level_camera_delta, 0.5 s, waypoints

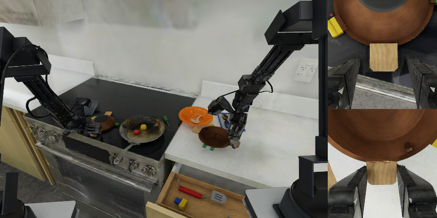R 279 526 563, 1 100 -1, 52 0 85, 34. L -322 576 685, 12 76 64, 99 -4 -15, 58. Camera 596, 0 54 84, 100 0 0

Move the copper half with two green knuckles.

R489503556502429500466 L500500500500500500499
